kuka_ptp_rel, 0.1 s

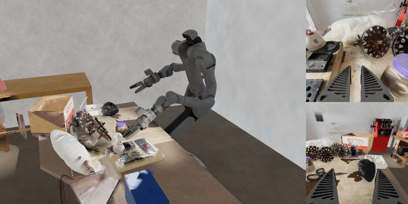R joints -143 4 9 -165 4 -25 8, 212 -253 210, 92 2 -39, 2 -100 0, 119. L joints 89 -1 4 -128 -7 53 15, 413 219 52, 82 8 -57, 11 -99 1, 29. Base. Camera 823 1754 868, -34 -88 -34, -93 36 0

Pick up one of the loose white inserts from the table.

R: GRIP(118.7)
L: PTP_REL {A1 -0.37, A2 -0.01, A3 0.26, A4 0.56, A5 0.27, A6 -0.11, A7 0.19}
L: GRIP(29.6)
